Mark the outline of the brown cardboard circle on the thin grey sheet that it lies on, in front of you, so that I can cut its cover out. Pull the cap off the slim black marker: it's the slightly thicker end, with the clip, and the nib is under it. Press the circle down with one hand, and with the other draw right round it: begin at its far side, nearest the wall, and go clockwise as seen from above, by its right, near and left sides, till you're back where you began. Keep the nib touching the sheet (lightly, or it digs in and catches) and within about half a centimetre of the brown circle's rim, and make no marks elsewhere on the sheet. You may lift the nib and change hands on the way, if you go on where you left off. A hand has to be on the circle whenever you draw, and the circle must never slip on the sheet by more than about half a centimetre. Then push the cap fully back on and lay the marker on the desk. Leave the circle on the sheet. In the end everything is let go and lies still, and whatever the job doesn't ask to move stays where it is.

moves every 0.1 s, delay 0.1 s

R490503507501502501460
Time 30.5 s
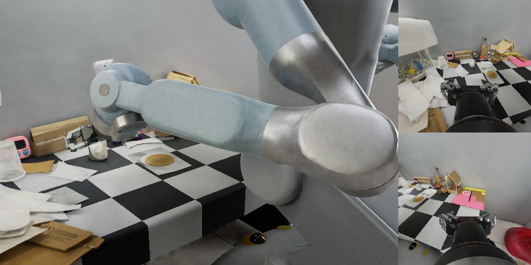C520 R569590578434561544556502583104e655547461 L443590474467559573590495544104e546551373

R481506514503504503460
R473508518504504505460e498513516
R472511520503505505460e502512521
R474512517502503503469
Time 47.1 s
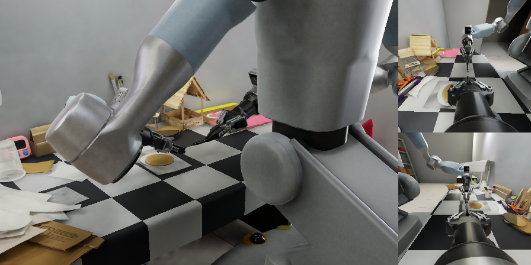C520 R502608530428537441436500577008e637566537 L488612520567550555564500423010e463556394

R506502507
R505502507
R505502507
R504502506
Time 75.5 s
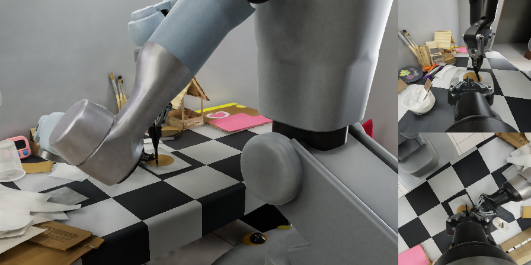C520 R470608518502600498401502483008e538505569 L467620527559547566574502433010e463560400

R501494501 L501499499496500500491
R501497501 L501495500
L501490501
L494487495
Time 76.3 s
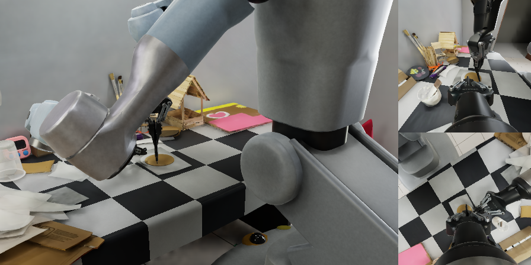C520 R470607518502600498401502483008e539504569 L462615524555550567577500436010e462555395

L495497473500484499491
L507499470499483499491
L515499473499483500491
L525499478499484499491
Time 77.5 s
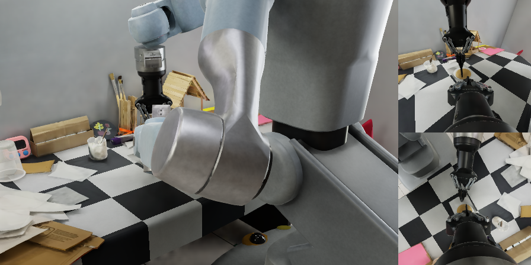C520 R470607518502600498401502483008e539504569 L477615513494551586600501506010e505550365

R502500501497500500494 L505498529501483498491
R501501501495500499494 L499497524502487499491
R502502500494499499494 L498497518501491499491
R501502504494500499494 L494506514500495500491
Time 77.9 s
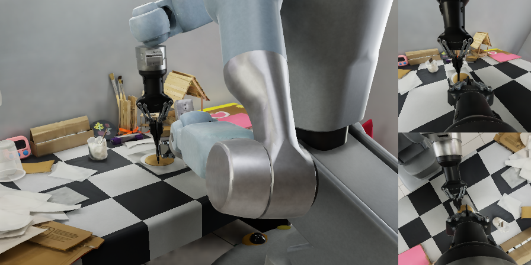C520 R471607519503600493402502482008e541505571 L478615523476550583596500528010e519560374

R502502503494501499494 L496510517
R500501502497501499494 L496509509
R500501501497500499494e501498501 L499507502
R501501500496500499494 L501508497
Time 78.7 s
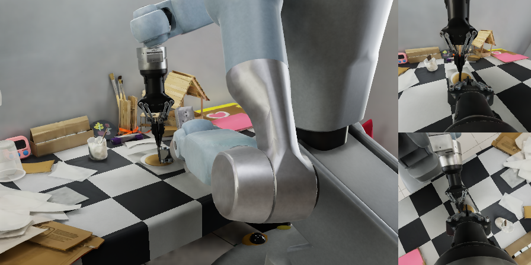C520 R471608520505599485401502483008e543506572 L477619527473548583595500531010e521564378

R499502500 L502514492
R500502500 L502516491497500499491
R500502500 L503518490497500499491
R500502500 L503519489496500499491
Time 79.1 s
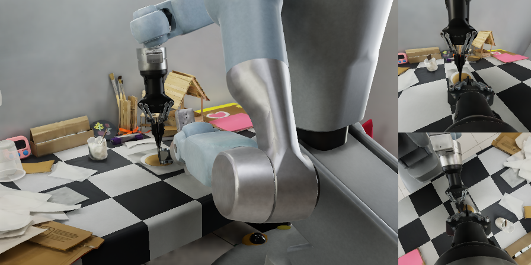C520 R471608520505599485402502483008e543507572 L477619527473547584595500531010e521564378

L503521488496500499491
L503520488495500499491
L503520489495500498491
L503520489495500498491
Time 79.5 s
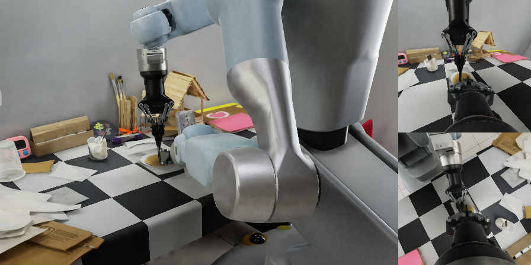C520 R472608520505599484402502483008e543507572 L477619526473546585595500531010e521564378

L503520489495500498491
L503520489495500499491
L503520489495500499491
L503520489495500498491
L503520489495500498491
R499501499 L503520489495500498491
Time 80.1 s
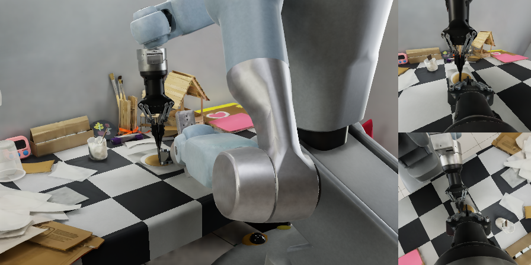C520 R471609520505599485402502483008e543507572 L477619526473546585595500531010e521564378

R499503499 L503520489495500498491
R500503500 L503520489495500498491
R500502501 L503520489495500499491
R500501500 L503520489495500499491
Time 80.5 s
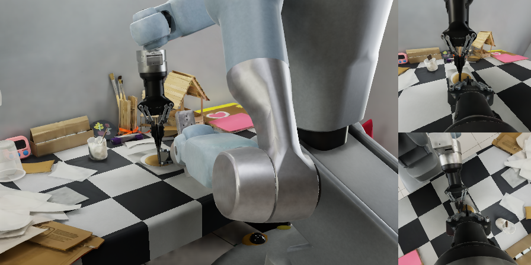C520 R471609520505599485402502483008e543507572 L477619526473546585595500531010e521564378

R500501500 L503520489495500498491
L503520489495500498491
L503520489495500498491
L503520489495500499491
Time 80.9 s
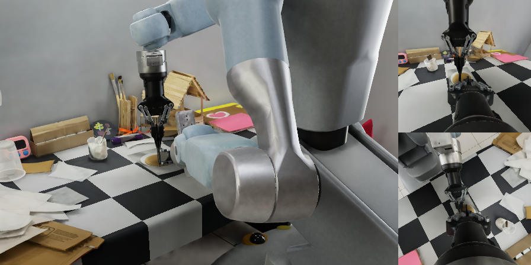C520 R471610520505599485402502483008e543507572 L477619526473546585595500531010e521564378

L503520489495500499491
L503520489495500498491
L503520489495500498491
L503520489495500498491
L503520489495500498491
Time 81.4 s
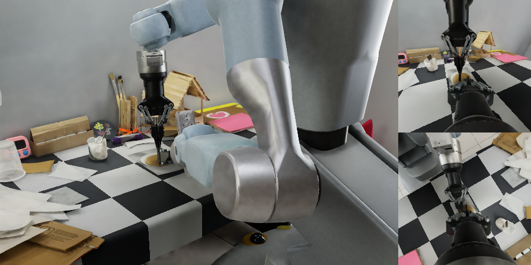C520 R471610520505599485402502483008e543507572 L477619526473546585595500531010e521564378

R499500500 L503520489495500498491
R499499500 L503520489495500499491
R497499500 L503520489495500499491
R495499500 L503520489495500498491
R494499500 L503520489495500498491
R494499501 L503520489495500498491
R494499501 L503520489495500499491
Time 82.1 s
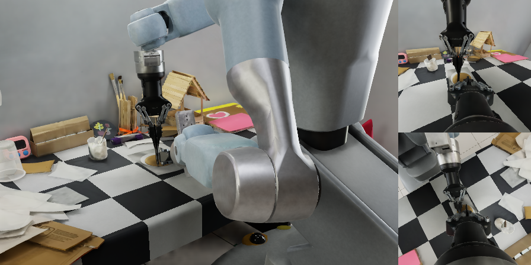C520 R470610520505599485402503482008e542507571 L477619526473546585595500531010e521564378

R494499501 L503520489495500499491
R494499501 L503520489495500498491
R494499501 L503520489495500498491
R494499502 L503520489495500498491
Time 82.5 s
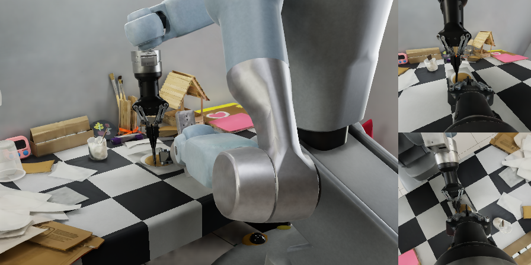C520 R468610520505599485402503482008e541508570 L477619526473546585595500531010e521564378

R494499502 L503520489495500498491
R494499503 L503520489495500498491
R495499502 L503520489495500499491
R495499503 L503520489495500499491
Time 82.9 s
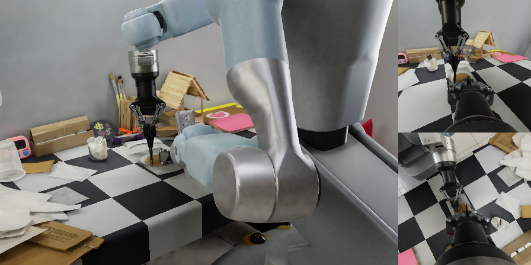C520 R466610520505599485402503482008e539508569 L477619526473546585595500531010e521564378

R494499503 L503520489495500498491
R494499503 L503520489495500498491
R495500503 L503520489495500498491
R495499504 L503520489495500499491
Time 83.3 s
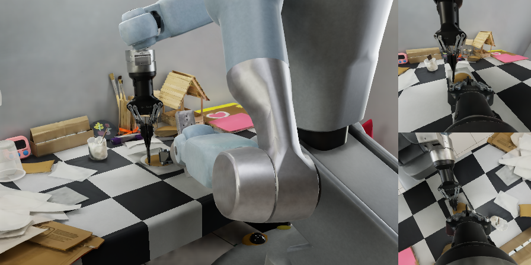C520 R464610521505599485402503482008e538508568 L477619526473546585595500531010e521564378

R495499504 L503520489495500499491
R495499505 L503520489495500498491
R496499505 L503520489495500498491
R496499505 L503520489495500498491
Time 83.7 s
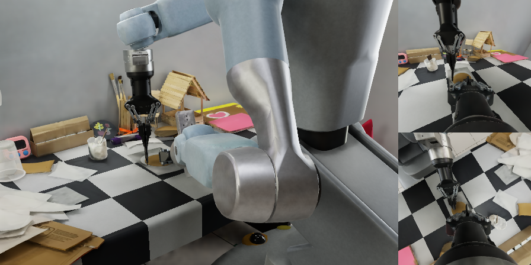C520 R462610522505599485402502482008e538508568 L477619526473546585595500531010e521564378

R497498504 L503520489495500498491
R497496504 L503520489495500499491
R497498504 L503520489495500499491
R496500504 L503520489495500498491
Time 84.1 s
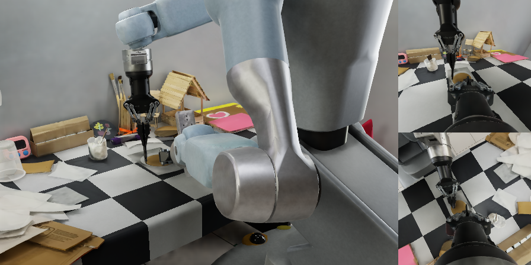C520 R462610524505599485402503483008e537508567 L477619526473546585595500531010e521564378

R497501503 L503520489495500498491
R497501504 L503520489495500498491
R497500506 L503520489495500498491
R497500507 L503520489495500499491
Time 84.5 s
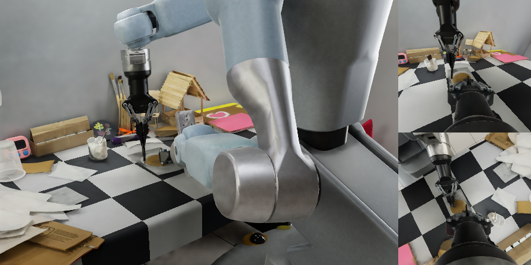C520 R460610525505599484402502482008e537508567 L477619526473546585595500531010e521564378

R497500508 L503520489495500499491
R498499508 L503520489495500498491
R498499508 L503520489495500498491
R499500506 L503520489495500498491
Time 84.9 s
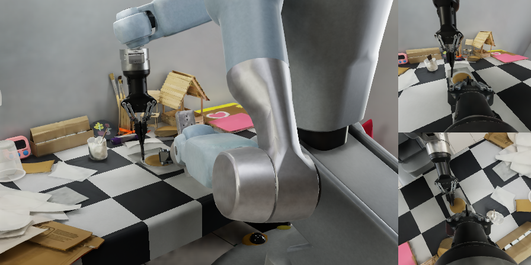C520 R460610527505599484402502482008e537508567 L477619526473546585595500531010e521564378

R499500505 L503520489495500498491
R500500503 L503520489495500499491
R500500503 L503520489495500499491
R500500503 L503520489495500498491
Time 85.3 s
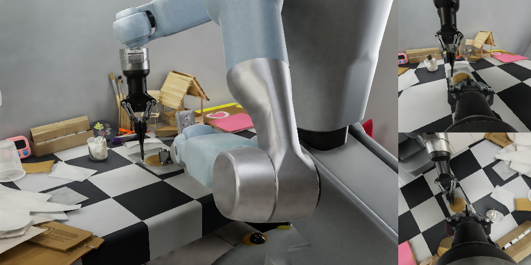C520 R459610527505599484402502483008e537508567 L477619526473546585595500531010e521564378

R500500503 L503520489495500498491
R501500502 L503520489495500498491
L503520489495500498491
L503520489495500498491
L503520489495500499491
L503520489495500499491
R500499500 L503520489495500498491
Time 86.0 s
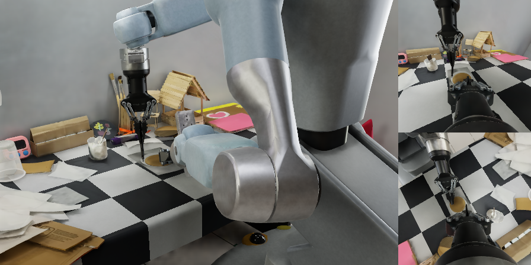C520 R459610528505599484402502483008e537508567 L477619526473546585595500531010e521564378

R500498501 L503520489495500498491
R500499503 L503520489495500498491
R499500504 L503520489495500499491
R499500504 L503520489495500499491
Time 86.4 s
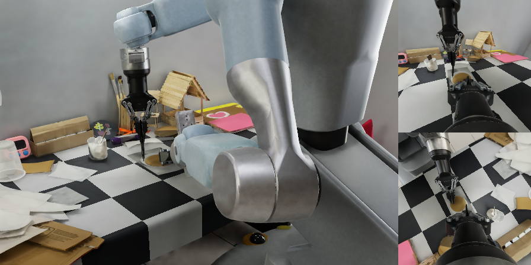C520 R460610529505599485402503483008e537508567 L477619526473546585595500531010e521564378

R499500505 L503520489495500498491
R499500505 L503520489495500498491
R499499505 L503520489495500498491
R499499505 L503520489495500498491
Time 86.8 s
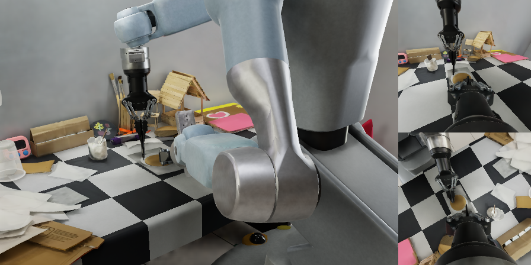C520 R459610530505599484402502483008e538508568 L477619526473546585595500531010e521564378

R500500506 L503520489495500498491
R500500505 L503520489495500499491
R500500505 L503520489495500499491
R500499505 L503520489495500498491
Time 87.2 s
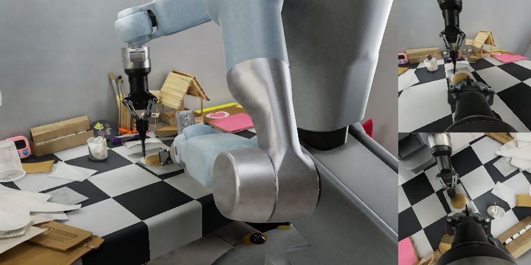C520 R460610532505599484402502483008e538508568 L477619526473546585595500531010e521564378

R500499505 L503520489495500498491
R500500505 L503520489495500498491
R501500505 L503520489495500499491
R501500505 L503520489495500499491
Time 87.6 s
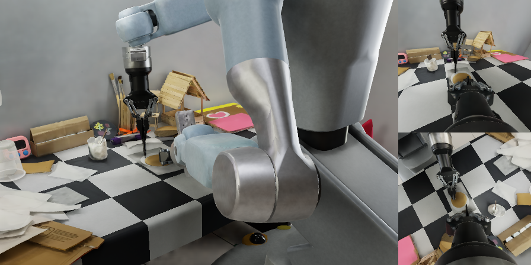C520 R460610534505599484402502483008e539508569 L477619526473546585595500531010e521564378

R501498504 L503520489495500498491
R501496503e501492502 L503520489495500498491
R501497502e500492501 L503520489495500498491
R500499501 L503520489495500498491
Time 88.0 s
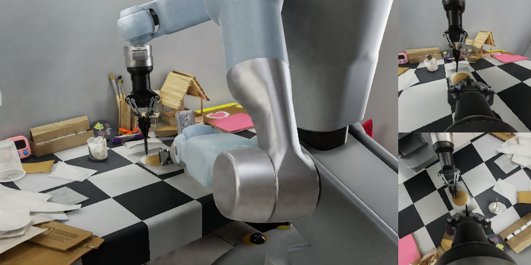C520 R461609536505599485401503483008e540507569 L477619526473546585595500531010e521564378

R501502499 L503520489495500499491
R501502500 L503520489495500499491
R502501500 L503520489495500498491
R502500501 L503520489495500498491
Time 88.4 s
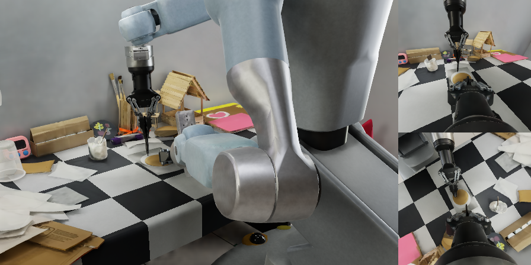C520 R461610537505599485401503483008e540506570 L477619526473546585595500531010e521564378

R502500501 L503520489495500498491
R503500501 L503520489495500498491
R503500501 L503520489495500499491
R503500501 L503520489495500499491
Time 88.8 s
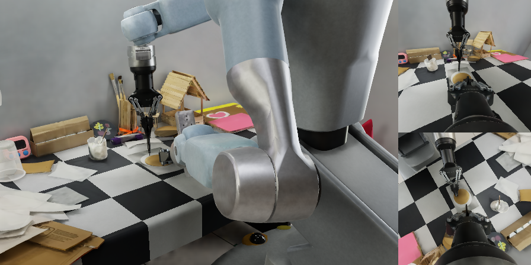C520 R463610538505599485401503483008e541506571 L477619526473546585595500531010e521564378

R503500501 L503520489495500498491
R504500502 L503520489495500498491
R503500501 L503520489495500498491
L503520489495500498491
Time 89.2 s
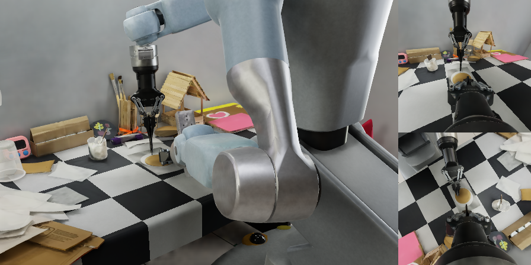C520 R464610540505599485401503483008e543506572 L477619526473546585595500531010e521564378

L503520489495500498491
L503520489495500499491
L503520489495500499491
L503520489495500498491
L503520489495500498491
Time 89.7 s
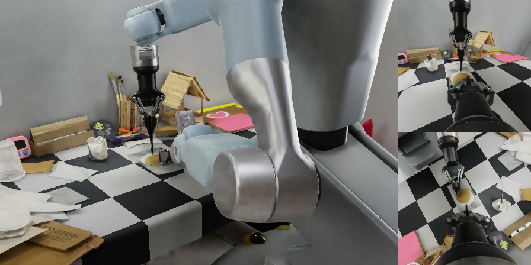C520 R464610540505599485402503483008e543506572 L477619526473546585595500531010e521564378

L503520489495500498491
L503520489495500499491
R500496499 L502516491495500499491
R500493499 L502512493495500498491
R501488501 L501506497495500498491
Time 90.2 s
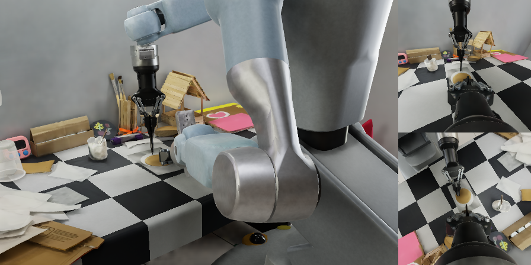C520 R464609539505599485402502482008e543505573 L477619526473546585595500531010e521564378

R502483503 L500499501496500499491
R505486506497503502494 L500495501
R507491508494506503494 L500490501
R514495512490511504494 L501484499
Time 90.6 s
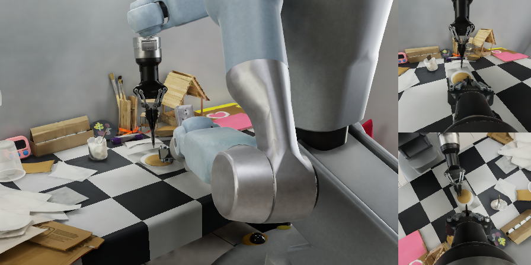C520 R466604541503598482401500485008e548503575 L477619526474550582595500531010e521564378

R517494510487513505494 L501481496
R521495511487513505494 L502488495500505500491
R520495507487513505494 L502494496500509500491
R522496505486513505494 L500496496500513500491
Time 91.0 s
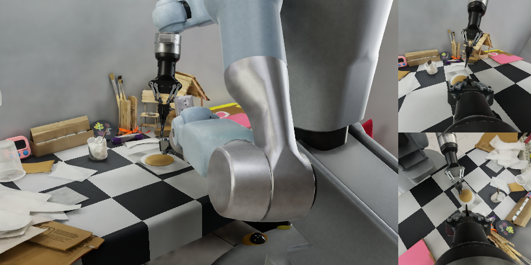C520 R473602545492593465400492504008e565506584 L478614525478550584597499526010e518562376

R522496504486513505494 L501495497500517500491
R523498501487513505494 L498495495500518502491
R523498499487513505494 L499496495500517502491
R524500497486512505494 L501498496500517501491
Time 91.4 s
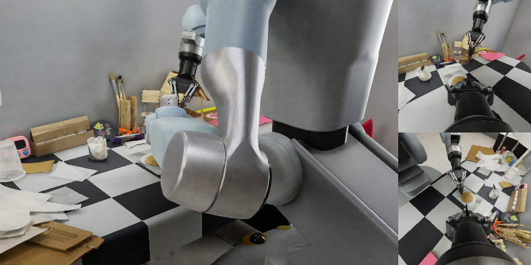C520 R482601547477584451404488525008e586512588 L480612524499550587600499502010e503558372

R523501496487512505494 L501498496500517500491
R523502493487513505494 L500498496499517501491
R523502491487513505494 L501498497499517501491
R523504489486513505494 L503498498500518501491
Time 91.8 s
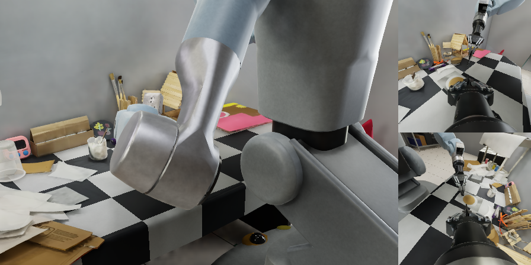C520 R491602546460571442412487545008e606517586 L482611522521550584597499477010e488554373

R521505487486513505494e543516486 L503500497500518500491
R520508485487513505494e540516484 L503501498500517500491e475501516
R518508484487512505494 L502502499500515501491e479504517
R512506489492507503494 L500501500500509501491
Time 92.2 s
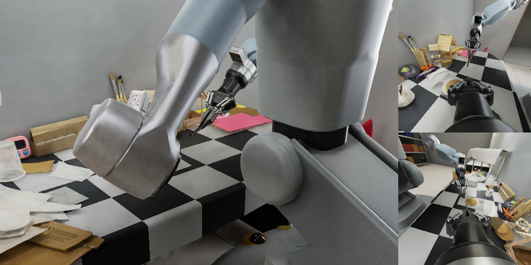C520 R499604541443555439423491563008e622522581 L485610521541550576588499453010e477553378

R508506491494506502494 L500501500500508501491
R505504490493507503494 L503501499500510500491
R509507490493506501494 L501501500500509500491
R507506492494505501494 L499501500500507500491
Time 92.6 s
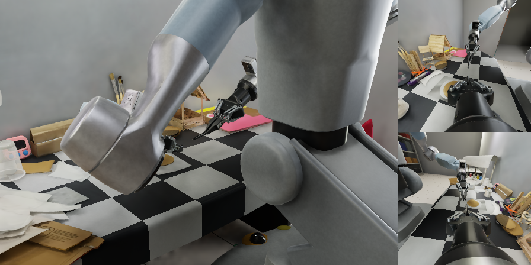C520 R502606537435547440430495571008e628524578 L486611521551550570581500441010e472554383

R503503496497503501494 L500501500499504500491
R504504496498502501494 L500501500499505501491
R502503496497503501494 L503501499500507500491
R503504495497503501494 L501500500500508500491
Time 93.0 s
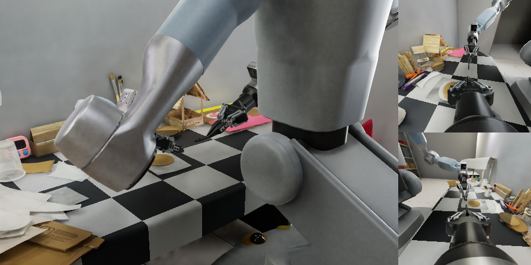C520 R503607535432542441434498575008e631525577 L487611521557550565575500434010e469555386

R503504496497503501494 L501501500500508500491
R502503497498502500494 L500500501500506500491
R502503499 L501501501500506500491
L502501500500508501491
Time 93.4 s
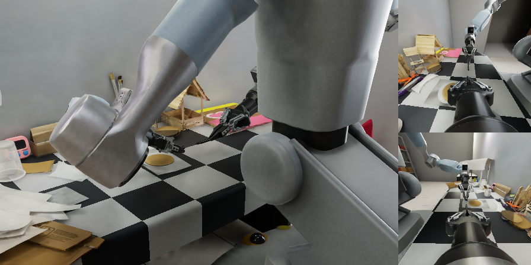C520 R504608533429539441436500577008e632526576 L488611520564550559568499427010e466556391

L500500501500505501491
hold
hold
hold
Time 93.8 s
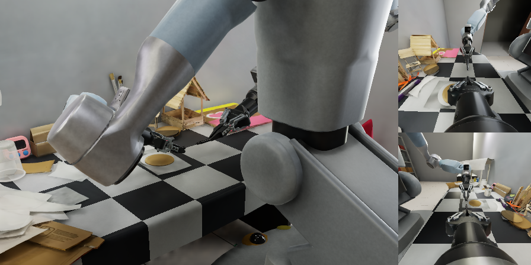C520 R504609533429540441436500577008e632526576 L488612520566551555564500423010e464557394

hold
R498500499
R496499498
R495499496
R494498495
R494498495
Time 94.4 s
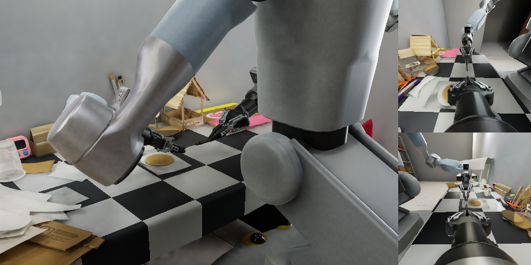C520 R504609532429540442436500577008e631527576 L488611520566550555564500423010e464557394

R495498496
R495498496
R495499496
R494498495
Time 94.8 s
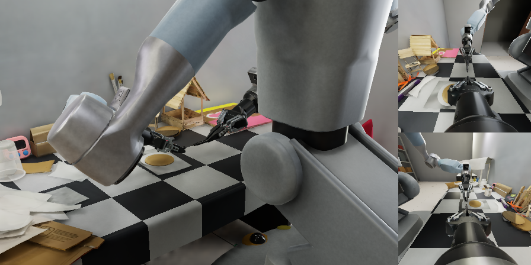C520 R502609531429540442437500577008e630527576 L488611520566550555564500423010e464557394

R495499496
R495498495
R495499495
R494499495
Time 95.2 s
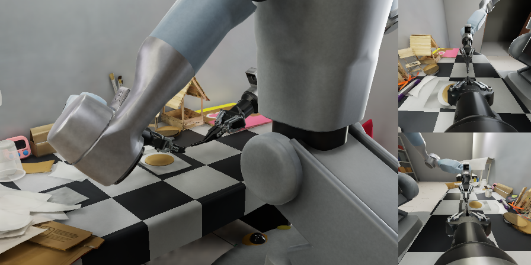C520 R500609530429540442436500577008e629528576 L488612520566551555564500423010e464557394

R495499496
R495499497
R495499496
R494499496
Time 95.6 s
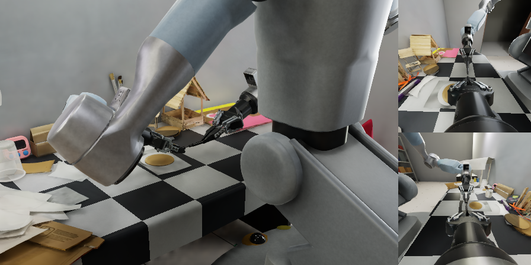C520 R499609528429540442436500577008e628529576 L488612520566551555564500423010e464557394

R495499496
R495499496
R495499496
R495499496
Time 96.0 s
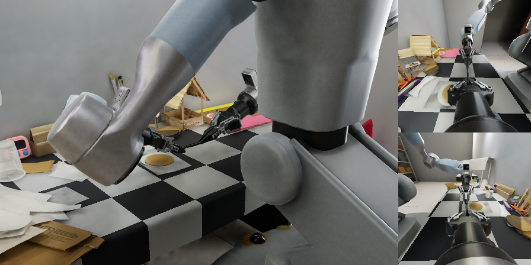C520 R497609527429540442436500577008e627530577 L488611520566550555564500423010e464557394

R496499497
R495499496
R494499495e498507498
R494499495e498507498
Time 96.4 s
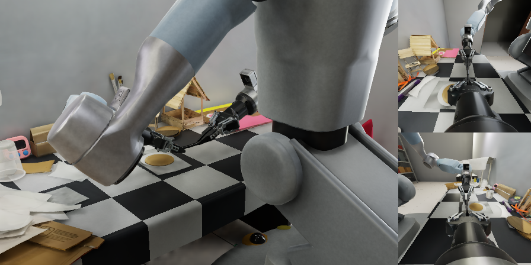C520 R496609526429540442436500577008e626531577 L488611520566550555564500423010e464557394

R495499496
R495499496
R495499496
R494499496
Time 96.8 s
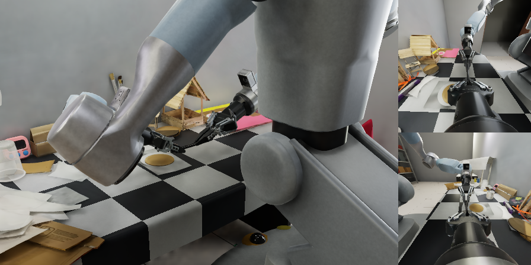C520 R494609525429540442436500577008e625532576 L488611520566550555564500423010e464557394

R495498496
R494497495
R493497494 L502499501
R492496493 L502499501
